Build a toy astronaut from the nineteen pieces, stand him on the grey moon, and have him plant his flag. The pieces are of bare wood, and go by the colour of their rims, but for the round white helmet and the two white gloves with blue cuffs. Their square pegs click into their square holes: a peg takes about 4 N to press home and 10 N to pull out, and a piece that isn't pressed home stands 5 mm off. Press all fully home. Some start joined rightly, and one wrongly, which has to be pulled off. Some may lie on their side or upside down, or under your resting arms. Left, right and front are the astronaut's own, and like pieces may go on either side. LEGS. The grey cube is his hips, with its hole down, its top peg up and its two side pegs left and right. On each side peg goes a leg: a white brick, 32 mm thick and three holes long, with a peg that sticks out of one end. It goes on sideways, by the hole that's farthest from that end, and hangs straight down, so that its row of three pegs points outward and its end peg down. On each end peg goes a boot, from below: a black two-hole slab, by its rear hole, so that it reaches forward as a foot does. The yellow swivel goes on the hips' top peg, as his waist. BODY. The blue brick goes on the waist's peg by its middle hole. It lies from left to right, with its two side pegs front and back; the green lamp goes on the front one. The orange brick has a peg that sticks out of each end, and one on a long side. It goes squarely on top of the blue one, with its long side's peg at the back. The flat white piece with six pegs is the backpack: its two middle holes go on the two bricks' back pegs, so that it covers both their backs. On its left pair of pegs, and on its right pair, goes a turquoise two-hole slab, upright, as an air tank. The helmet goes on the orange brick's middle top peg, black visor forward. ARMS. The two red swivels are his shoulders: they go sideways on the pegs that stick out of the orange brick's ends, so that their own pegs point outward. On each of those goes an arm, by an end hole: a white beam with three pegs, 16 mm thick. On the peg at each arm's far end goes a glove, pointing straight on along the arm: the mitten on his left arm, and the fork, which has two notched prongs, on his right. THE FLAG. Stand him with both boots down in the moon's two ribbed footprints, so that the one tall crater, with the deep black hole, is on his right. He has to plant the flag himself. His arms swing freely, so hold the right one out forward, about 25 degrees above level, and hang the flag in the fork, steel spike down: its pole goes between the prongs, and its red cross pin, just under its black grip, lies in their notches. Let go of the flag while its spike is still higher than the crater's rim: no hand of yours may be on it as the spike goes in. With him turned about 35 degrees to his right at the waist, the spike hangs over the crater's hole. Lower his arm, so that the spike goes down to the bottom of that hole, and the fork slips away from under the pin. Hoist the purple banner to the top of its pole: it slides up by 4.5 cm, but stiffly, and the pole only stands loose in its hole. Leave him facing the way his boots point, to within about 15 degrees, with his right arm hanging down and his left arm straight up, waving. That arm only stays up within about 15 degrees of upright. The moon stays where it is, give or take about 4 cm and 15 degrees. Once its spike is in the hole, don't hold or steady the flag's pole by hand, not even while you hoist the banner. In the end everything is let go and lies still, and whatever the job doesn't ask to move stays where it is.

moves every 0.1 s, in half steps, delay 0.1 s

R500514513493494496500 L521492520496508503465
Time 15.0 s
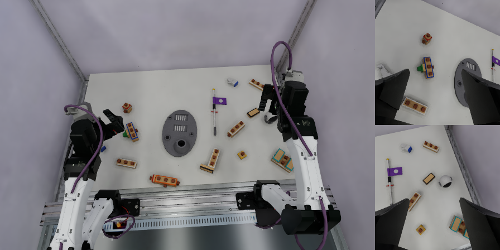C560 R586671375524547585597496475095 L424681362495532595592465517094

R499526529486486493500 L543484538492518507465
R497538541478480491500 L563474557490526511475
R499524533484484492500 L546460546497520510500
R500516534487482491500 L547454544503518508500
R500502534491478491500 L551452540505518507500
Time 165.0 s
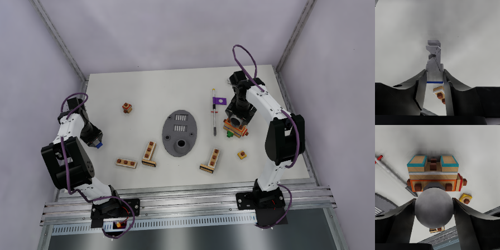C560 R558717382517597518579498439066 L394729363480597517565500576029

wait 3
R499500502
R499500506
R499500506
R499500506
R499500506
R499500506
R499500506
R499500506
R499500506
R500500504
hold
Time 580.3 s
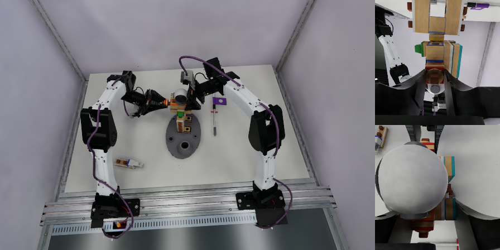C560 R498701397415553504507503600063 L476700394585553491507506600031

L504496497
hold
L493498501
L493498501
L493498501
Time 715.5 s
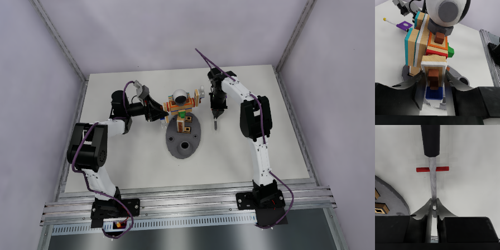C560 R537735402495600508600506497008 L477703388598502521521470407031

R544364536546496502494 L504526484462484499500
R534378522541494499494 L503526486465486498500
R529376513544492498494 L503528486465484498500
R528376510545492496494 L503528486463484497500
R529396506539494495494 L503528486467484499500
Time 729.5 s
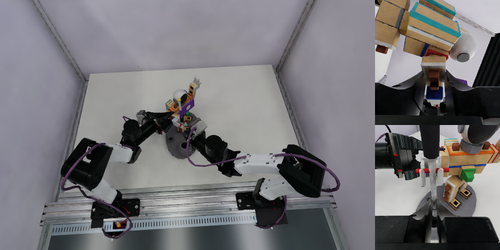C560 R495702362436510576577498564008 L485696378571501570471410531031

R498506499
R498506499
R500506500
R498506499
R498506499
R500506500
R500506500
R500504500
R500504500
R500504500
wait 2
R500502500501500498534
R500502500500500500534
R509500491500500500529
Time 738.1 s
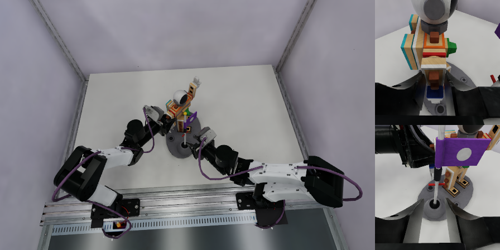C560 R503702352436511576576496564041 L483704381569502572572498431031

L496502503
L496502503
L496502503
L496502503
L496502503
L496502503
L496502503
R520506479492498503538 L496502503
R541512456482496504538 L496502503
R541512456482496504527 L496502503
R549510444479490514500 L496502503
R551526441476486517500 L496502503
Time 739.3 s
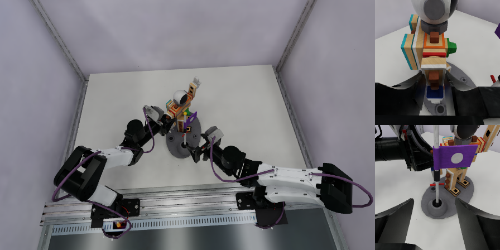C560 R507696348435508575576505565078 L483704381569502572572498431031

R545540447469484520500 L496502503
R533530458466484527500 L496502503
R509536478462482525500 L496502503
R496550487457480523500 L496502503
R488546489456476524500 L496502503
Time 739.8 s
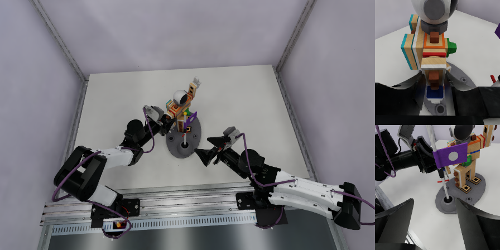C560 R514692342429502570567529568078 L483704381569502572572498431031

R484532487456474529500 L496502503
R483520489457472532500 L496502503
R483510489457472536500 L496502503
R487500491458470537500 L496502503
R490494493459470540500 L496502503
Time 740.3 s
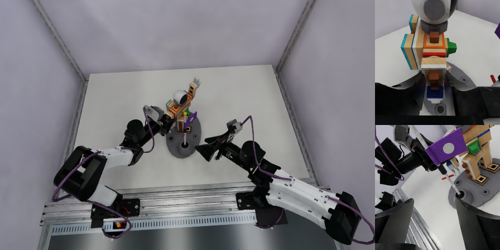C560 R513694345422505563554557563078 L483704381569502572572498431031

R497490494460468538500 L496502503
R502486492460468538500 L496502503
R509484491461466536500 L496502503
R514480489461466536500 L496502503
R522480489460466533500 L496502503
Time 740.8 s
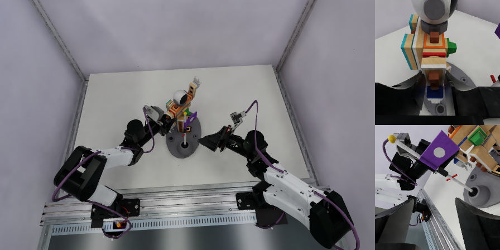C560 R514693349416504554536579550078 L483704381569502572573498431031

R527476487461464532500 L496502503
R533472483462462530500 L496502503
R535470484461462527500 L496502503
R535466493462464525500 L496502503
R537468503464468522500 L496502503
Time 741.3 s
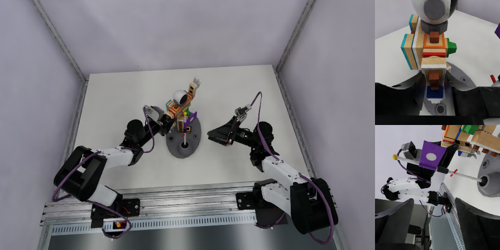C560 R521692353410502543514595527078 L483704381569502572573498431031

R518478523466474518500 L496502503
R500484531472478515500 L496502503
R485488533478482511500 L496502503
R485490519487488507500 L496502503
R479492510494490503500 L496502503
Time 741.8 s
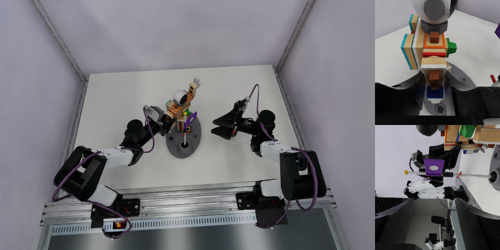C560 R525689361405500532501600503078 L483704381569502572573498431031

R476496503496490503500 L496502503
R474500507497490501500 L496502503
R476506508497492501500 L496502503
R478504507497494501500 L496502503
R481504506 L496502503
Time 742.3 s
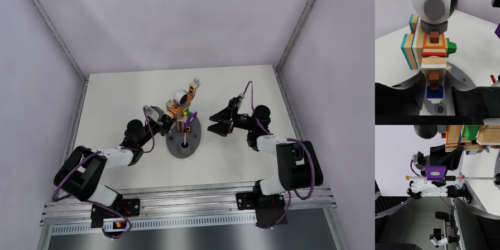C560 R521689364404499527499600500078 L483704381569502572573498431031

R481502506497496501500 L496502503
R482502509 L496502503
R486502506 L496502503
R489502503 L496502503
R495502502 L496502503
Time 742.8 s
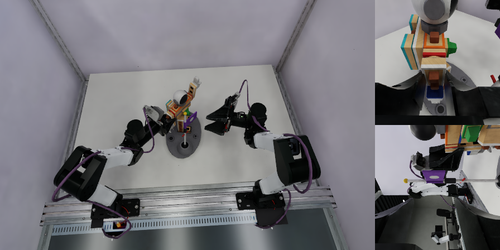C560 R519689365403499524499600498078 L483704381569502573573499431031

R495502502
R496502500
R496502500
R496502500
hold
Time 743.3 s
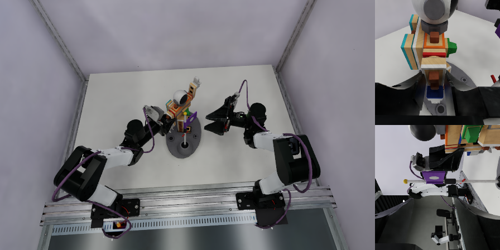C560 R518689365403499524499600498078 L483704381569502573573499431031

hold
hold
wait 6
R489502503496498498500
R479502510496500495500
R470498514
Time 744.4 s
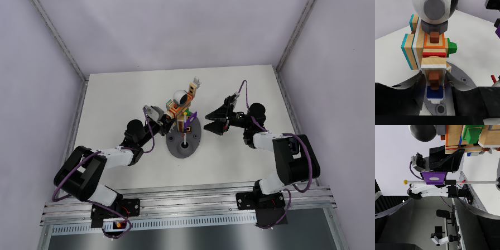C560 R517689365403499524499600498078 L483704381569502573573499431031

R468492519500500496500
R466492523
R467496521
R466500518
R468498517
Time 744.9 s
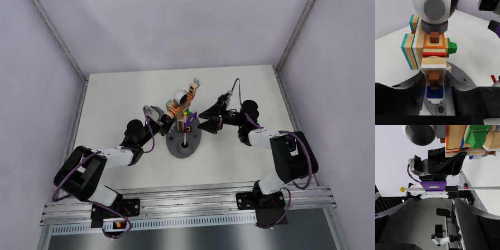C560 R511689367403501522500600497078 L483704381569502573573499431031

R477496518
R480492517
R484492514
R482492513
R483494511
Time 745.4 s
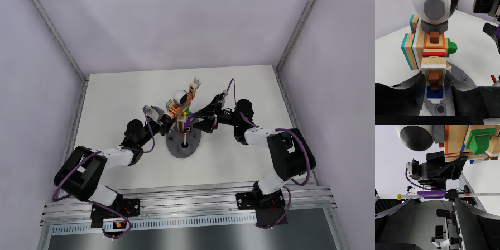C560 R506689368403501523501600497078 L483704381569502573573499431031

R483494511
R484494510503500499500
R488492510
R493492510
R498492508
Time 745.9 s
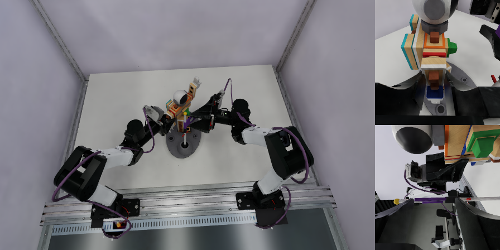C560 R503690368403502523501600496078 L483704381569502573573499431031

R498492508
R499492506
R499494506
R500498504
hold
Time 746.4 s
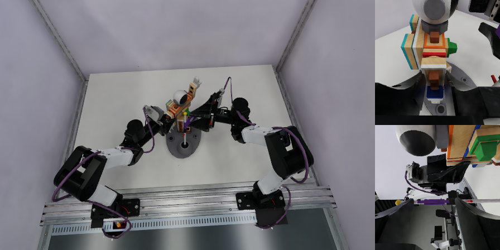C560 R503689369403501523501600498078 L483704381569502573573499431031

hold
hold
R498498504
R497496505
R496496507
R496496507502502501500
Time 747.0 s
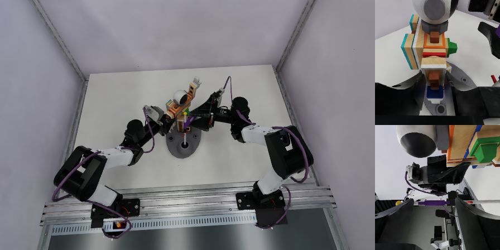C560 R503688370403502523501600498078 L483704381569502573573499431031

R497500505
hold
hold
hold
R499496497
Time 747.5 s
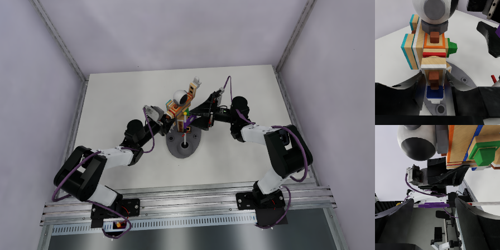C560 R503689371403502524501600498078 L483704381568502573573499432031

R499496497
R499496497
R499496497
hold
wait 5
R500500500500500500460
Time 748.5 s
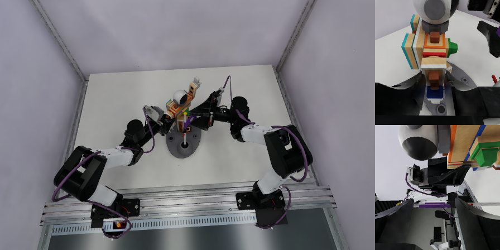C560 R502688371403501524501600499078 L483704381568502573573499432031

R500500500500500500460
R500500500500500500460
R500500500500500500460
R500500500500500500460
R500500500500500500460
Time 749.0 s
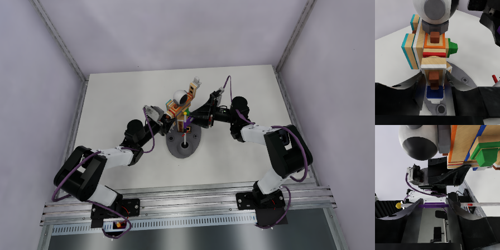C560 R502688371403501524501600499044 L483704381568502573573499432031

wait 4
R497498487505500498490
R495496475513500497490
R494494468517500498490
R496494464518500496490
R500488473513502497490
R502480483507502499490
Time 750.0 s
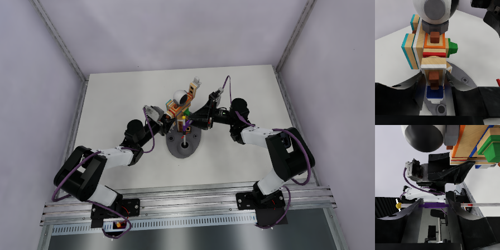C560 R501687367403501522502600506044 L483704381568502573573499432031

R504476488
R504474493
R503482495
R502488496
R501492498
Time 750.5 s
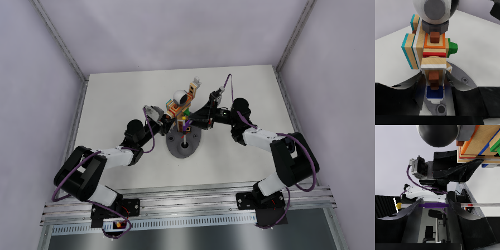C560 R501684366403500523502600509043 L483704381568502573573499432031

R501492498
R500492496
R500492496
R500492496
R502492496
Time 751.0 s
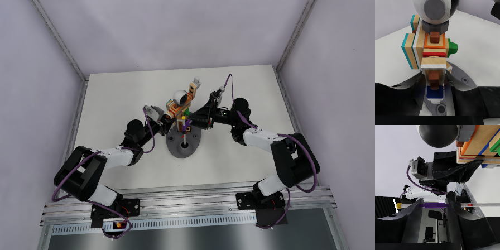C560 R501684366403500524502600509043 L483704381568502573573499432031

R501496498
hold
hold
hold
R502518501
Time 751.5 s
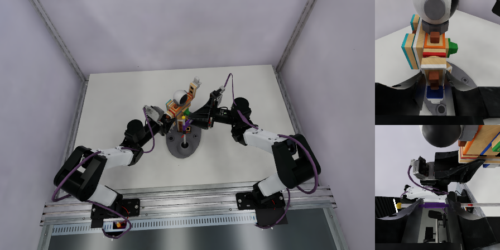C560 R501683366403500524502600509043 L483704381568502573573499432031

R501530503
R501536503
R501536498
R503534495502500501490
R505526491
R506524489504502500490
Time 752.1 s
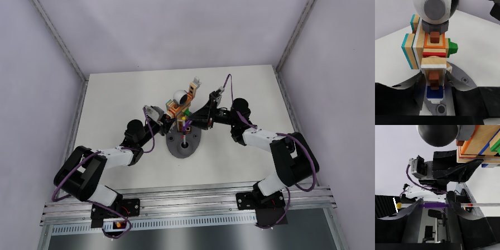C560 R501684365403500523502600509043 L483704381568502573573499432031

R505514491
R504504493
R504494493
R504486493
R503492495
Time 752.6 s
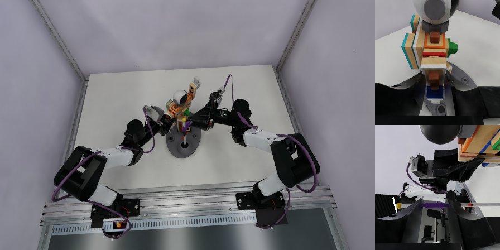C560 R502684364403499523502599511043 L483704381568502573573499432031

hold
R500504500
R499506502
R499506502
R499506502
R499506502
R500504500
R500504500
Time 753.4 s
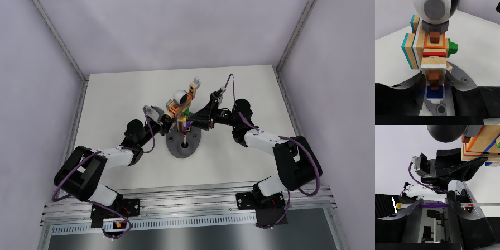C560 R502682364403499523502599511043 L483704381568502573573499432031

R500504500
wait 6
R500520500
R499532502
R501542503
R500540500
R502528496502500501490
R502514492
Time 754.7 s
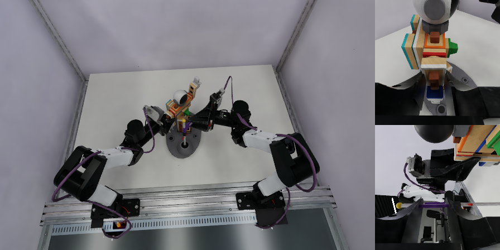C560 R502686364403500524502599511043 L483704381568502573573499432031

R502512492
R502504492
R502494492
R502486492
R502476492
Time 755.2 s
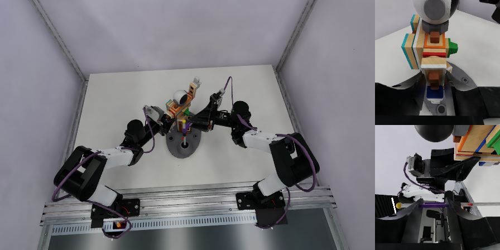C560 R502686364403500524502599511043 L483703381568502573573499432031

R502478492
R503480495
R500484496
R500486496
R500486496
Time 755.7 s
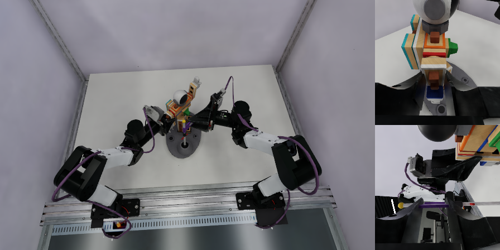C560 R502685364403500525503599511043 L483703381568502573573499432031

R500486496
R502486496
R502488496
R499488497
R501490498
R499492497
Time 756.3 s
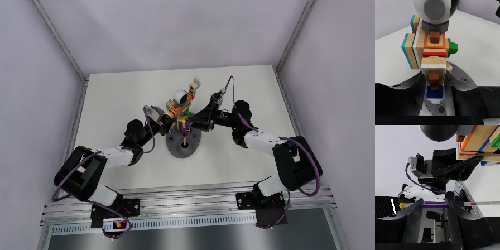C560 R502684364403500525503599511043 L483703381568502573573499432031

R499492497
R501492498
R501492498
R501494498
R501494498
R501494498
R501494498
R501496498
R501496498
R501496498
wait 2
R499498497504500500490
R500498496
R500498496506500501490
R499498493506500501490
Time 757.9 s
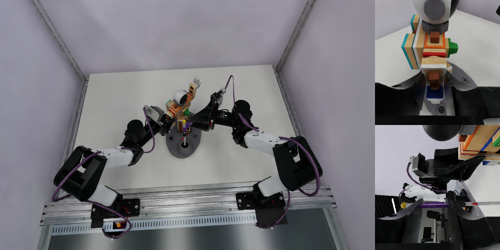C560 R502684364403500524502599511043 L483703381568502573573499432031

R499492493
R499486493
R499478493
R498476495
R498474495
R497474494
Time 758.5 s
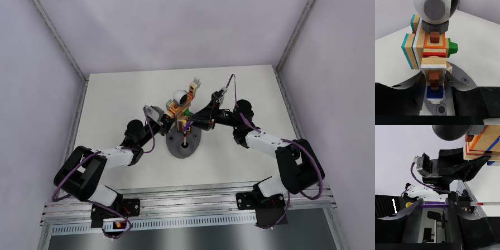C560 R502680363403498525501599511043 L483703381568502573573499432031

R496472495
R496472495
R496472495
R496474495
R495482497
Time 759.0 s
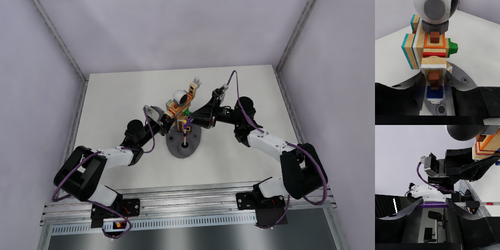C560 R503675363403498525501599511043 L483703381568502573573499432031

R495490497505498498490
R495492506501498498490
R494494512499498497490
R493494519496498498490
R494496524495498497490
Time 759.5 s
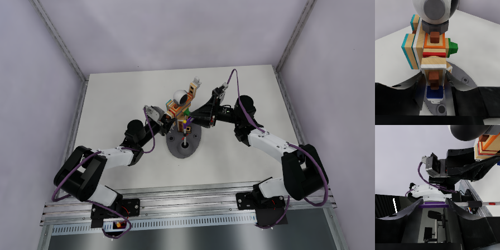C560 R502675363403499524502599511043 L483704381568502573573499432031

R494496529492500498490
R496498534489502499490
R496500534489504499490
R495516536486508497490
R497528537484510496490
